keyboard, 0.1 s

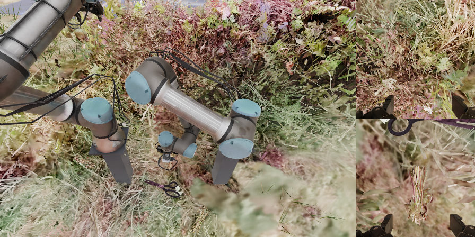R -33 1023 658, 5 94 34, -99 0 15, 87. L -398 326 923, -2 87 50, -100 0 -4, 88. Camera 1429, 1 73 68, 100 -2 0

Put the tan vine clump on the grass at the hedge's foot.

-
